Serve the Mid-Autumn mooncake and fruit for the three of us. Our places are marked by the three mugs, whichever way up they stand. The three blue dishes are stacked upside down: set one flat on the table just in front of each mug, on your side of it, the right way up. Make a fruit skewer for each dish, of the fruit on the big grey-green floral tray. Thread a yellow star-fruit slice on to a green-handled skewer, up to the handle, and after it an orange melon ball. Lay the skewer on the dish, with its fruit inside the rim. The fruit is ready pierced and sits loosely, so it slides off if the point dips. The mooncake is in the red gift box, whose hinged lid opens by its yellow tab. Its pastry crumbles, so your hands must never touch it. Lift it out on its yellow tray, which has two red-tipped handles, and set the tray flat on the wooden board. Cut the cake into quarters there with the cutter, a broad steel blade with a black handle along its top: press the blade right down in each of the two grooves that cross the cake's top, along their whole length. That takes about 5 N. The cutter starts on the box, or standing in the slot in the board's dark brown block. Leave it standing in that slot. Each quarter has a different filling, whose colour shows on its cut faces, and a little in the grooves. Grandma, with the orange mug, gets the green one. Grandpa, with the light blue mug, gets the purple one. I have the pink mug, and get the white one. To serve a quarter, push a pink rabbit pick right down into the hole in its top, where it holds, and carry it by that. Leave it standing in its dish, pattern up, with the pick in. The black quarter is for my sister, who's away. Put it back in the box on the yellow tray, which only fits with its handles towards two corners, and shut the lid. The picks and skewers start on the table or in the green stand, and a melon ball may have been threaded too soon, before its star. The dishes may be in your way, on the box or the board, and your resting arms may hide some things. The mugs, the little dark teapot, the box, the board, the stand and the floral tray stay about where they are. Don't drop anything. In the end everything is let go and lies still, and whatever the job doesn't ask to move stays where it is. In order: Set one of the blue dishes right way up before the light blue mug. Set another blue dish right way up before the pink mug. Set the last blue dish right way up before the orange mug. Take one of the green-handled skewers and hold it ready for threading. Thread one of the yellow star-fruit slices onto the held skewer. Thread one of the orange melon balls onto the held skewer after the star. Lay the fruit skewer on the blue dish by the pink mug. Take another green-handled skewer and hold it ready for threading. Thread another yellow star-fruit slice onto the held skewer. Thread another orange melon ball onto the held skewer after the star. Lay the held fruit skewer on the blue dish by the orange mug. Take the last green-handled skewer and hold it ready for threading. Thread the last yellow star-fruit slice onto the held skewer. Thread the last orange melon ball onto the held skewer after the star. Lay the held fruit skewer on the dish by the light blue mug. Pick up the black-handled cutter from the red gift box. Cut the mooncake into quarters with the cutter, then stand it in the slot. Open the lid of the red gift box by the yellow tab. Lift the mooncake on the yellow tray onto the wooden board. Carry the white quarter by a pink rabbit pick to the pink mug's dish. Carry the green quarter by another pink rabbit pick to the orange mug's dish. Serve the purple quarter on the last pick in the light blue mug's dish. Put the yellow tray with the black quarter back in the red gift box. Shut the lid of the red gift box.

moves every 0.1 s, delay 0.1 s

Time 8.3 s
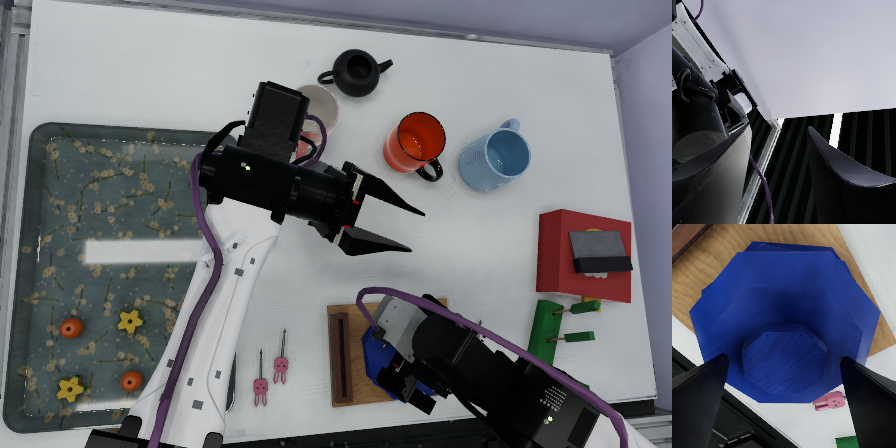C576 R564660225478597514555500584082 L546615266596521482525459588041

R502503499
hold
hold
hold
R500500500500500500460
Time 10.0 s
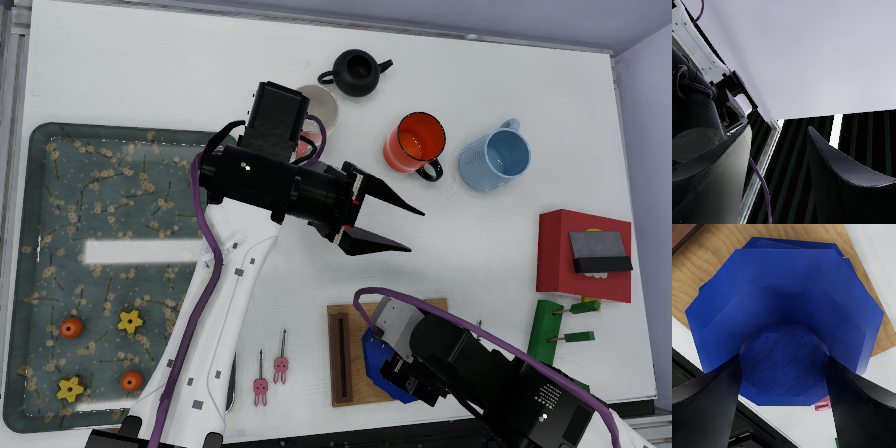C576 R565660225480597512554500584060 L546615266596521482525459588041

R501446509518498512490
R504445513530496518490
R505445517540494523490
R504453522546494525490
R499455529549494527490
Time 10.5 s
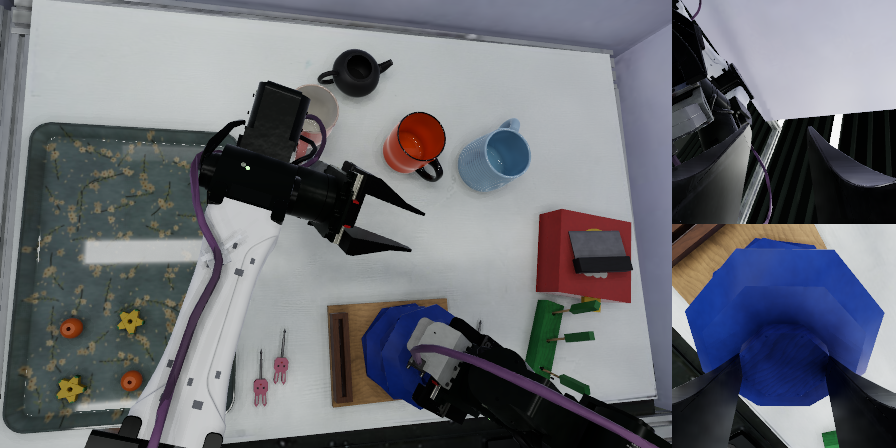C576 R568646224462586533549489586060 L546615266596521482525459588041

R494451538552495527490
R492444542554495527490
R492437547557496523490
R494431550559497520490
R497428554560499515490
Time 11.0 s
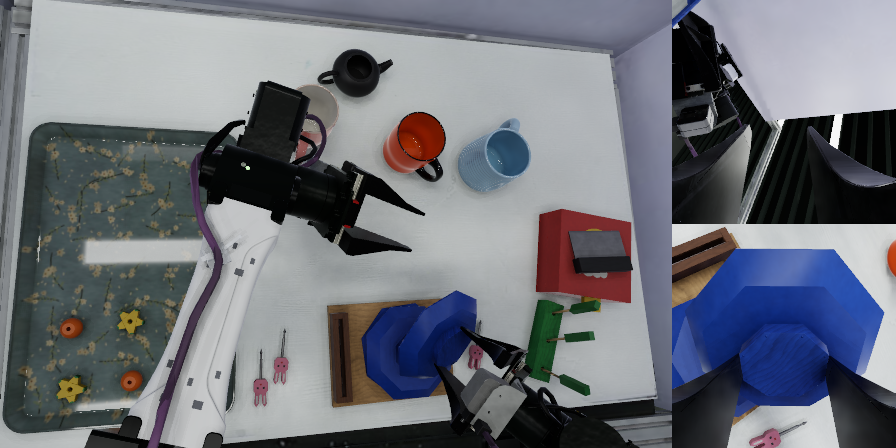C576 R568640233439550562545457579060 L546615266596521482525459588041

R502425556560502511490
R505422556560504506490
R506422554560505502490
R508424551558506499490
R510424547557507497490
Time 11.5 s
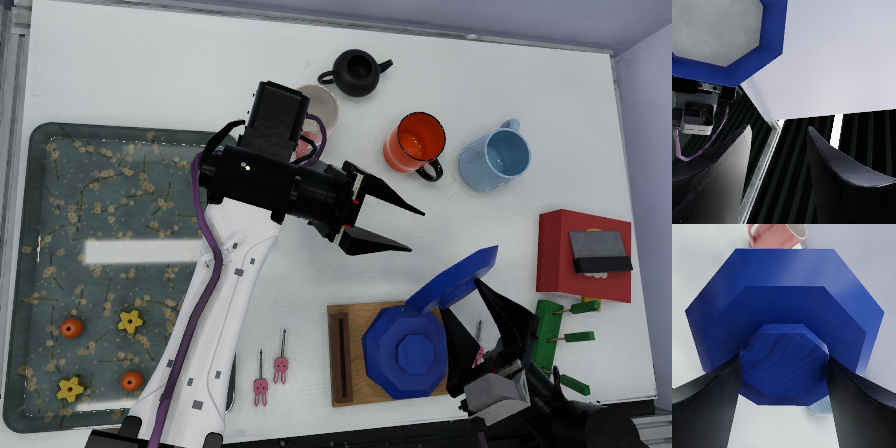C576 R568630253439513578541421545060 L546615266596521482525459588041

R510426535551505499490
R509428525546504500490
R508434510535503504490 L506502498498501501500
R507440502527502507490 L511504495496501502500
R506447497520501508490 L519506493496501501500
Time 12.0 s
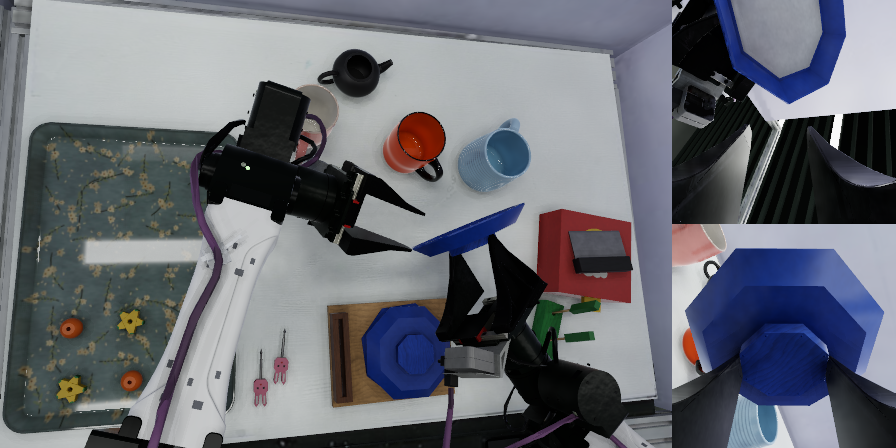C576 R569622264441490580533407513060 L547615266596521482525459588041

R506455497516501509490 L526509492497501501500
R507461498513501508490 L527510491
R507464498512502508490 L527506494
R507467498510502507490 L517502498
R505472498508501507490 L509500500
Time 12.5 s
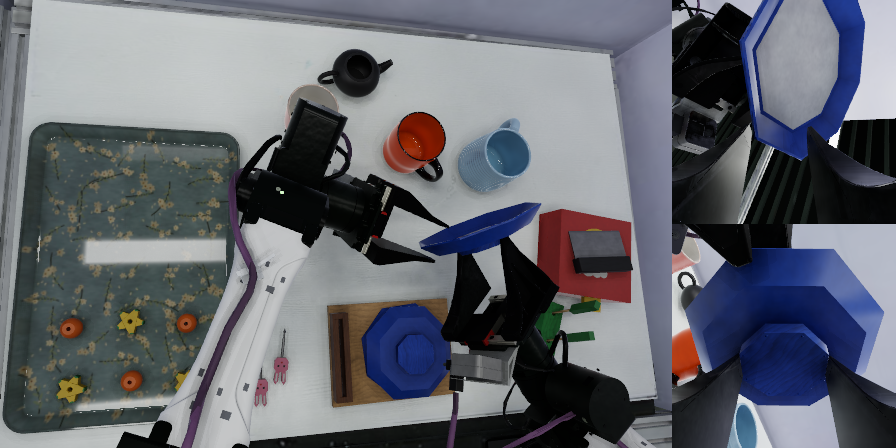C576 R569616264441482579536407506060 L556618263596521479528462588041

R505478498506501506490 L502500501
R505485498504501504490 L500502500
R503493499 L499503499
L499504498
R500504501 L499503498
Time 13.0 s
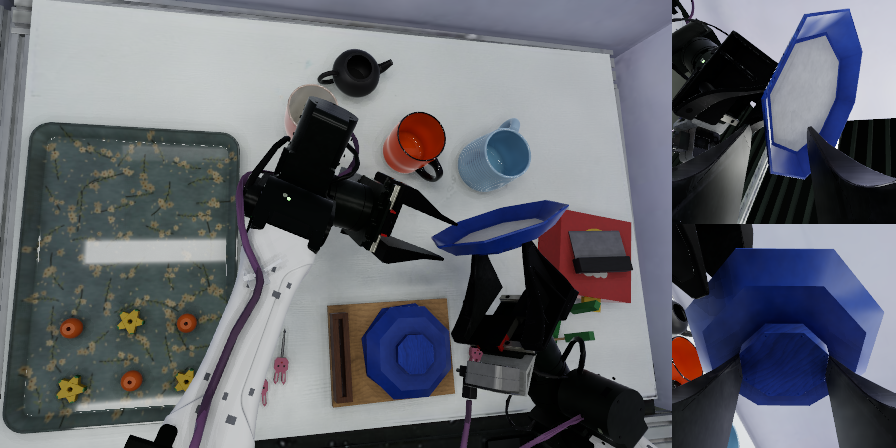C576 R571610263442474577541409499060 L557617264596521480527461588041

R499505501 L500502499
R499505501
R499505501
R499505501
R499504501 L500500499500500500460
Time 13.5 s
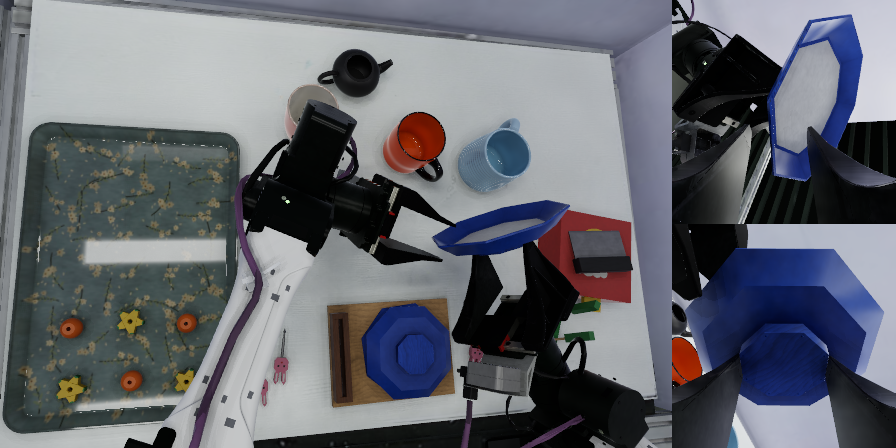C576 R571610263442474577541409499060 L557618264596521481526462589041

R499504501 L500500499500500500460
R499504501 L500500499500500500474
R499505500
R498505500
R498505500
R499504500
R499504500
R499504500
R499504500
R499504500
R499504500
R499504500
R499504500
R499504500499500499523
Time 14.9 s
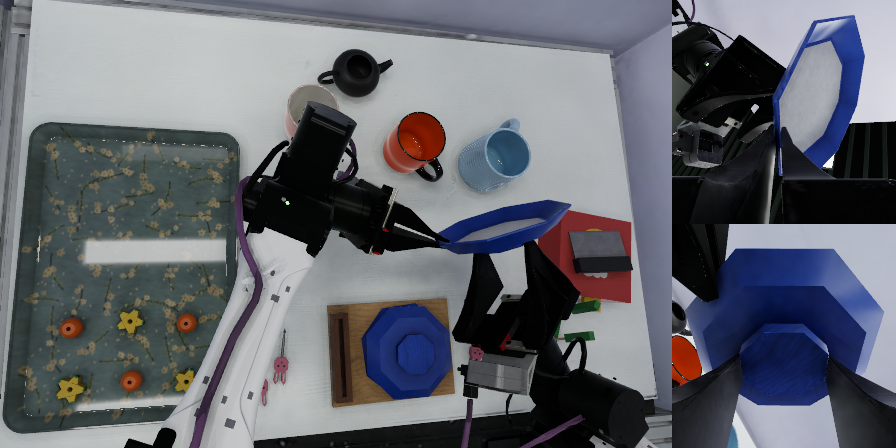C576 R571610263443474578541409499060 L557618263596522481526462589004

R499504500499500499523
R499503500499500499521
R500502500
hold
hold
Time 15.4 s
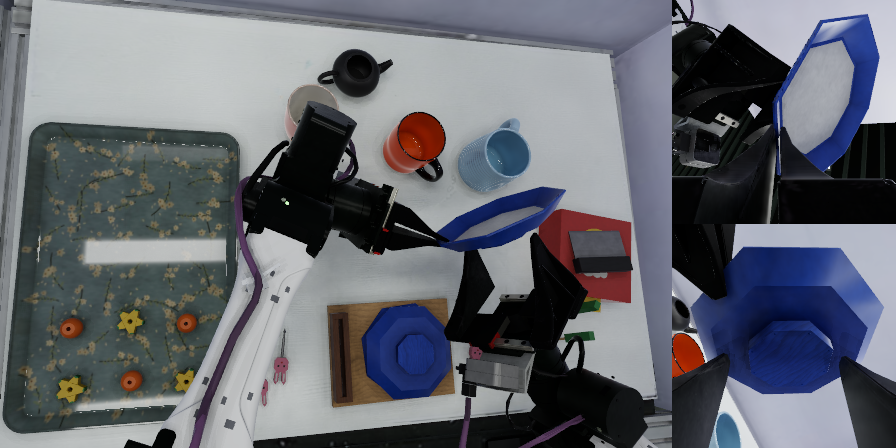C576 R571611263443476578540408501081 L557618264596522481526463589003

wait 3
R506503491
R512506483499501500500
R513514473491502500500
R512513467484504500500
R505516470476506500500 L502501500502500500499
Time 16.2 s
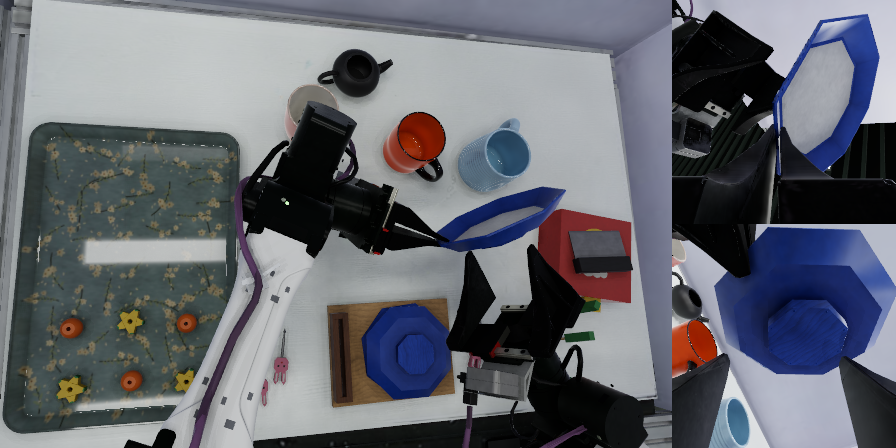C576 R573613257442480579540408506081 L557618264596522481526463589003

R502529477469509498500 L504504500504500501499
R500545485462512494500 L507507501507500503499
R499548487459513493500 L511512501510500505499
R503543486462513493500 L517519502516499507499
R506537484465513494500 L522525504521498510499
